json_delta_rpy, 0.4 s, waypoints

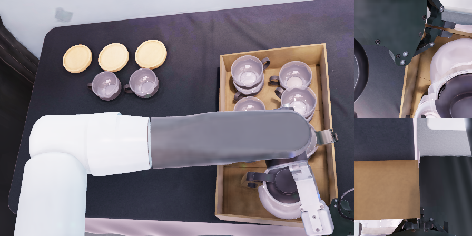R 247 -72 83, -1 71 -71, -100 -2 0, 3. L 406 -67 109, 27 -27 -92, -20 92 -33, 20. Camera 160 -1 875, 34 28 -90, 13 -96 -25

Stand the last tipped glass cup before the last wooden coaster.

{"right": {"position": {"x": -1.0, "y": 0.4, "z": -0.1}, "rotation": {"roll": 0.4, "pitch": -0.1, "yaw": 0.3}, "grip": 0.00}, "left": {"position": {"x": 10.4, "y": -2.6, "z": -18.0}, "rotation": {"roll": 0.1, "pitch": 0.2, "yaw": 0.0}, "grip": 0.00}}
